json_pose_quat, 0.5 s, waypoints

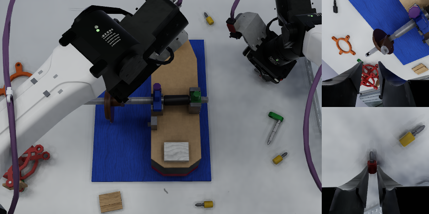R 426 -236 17, 22 25 -94, 81 -58 4, 14. L 318 90 196, 43 6 -90, -64 -68 -35, 25. Camera 4 4 860, 37 0 -93, 2 -100 1
{"right": {"position": [0.426, -0.236, 0.017], "rotation": [0.059, -0.874, -0.455, -0.158], "gripper": 0.014}, "left": {"position": [0.318, 0.090, 0.196], "rotation": [0.115, -0.897, 0.381, -0.192], "gripper": 0.025}}

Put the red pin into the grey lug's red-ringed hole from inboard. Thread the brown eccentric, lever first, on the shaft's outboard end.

{"right": {"rotation": [0.059, -0.874, -0.455, -0.157], "gripper": 0.000}, "left": {"position": [0.344, 0.104, 0.187], "rotation": [0.022, -0.986, 0.067, -0.149]}}
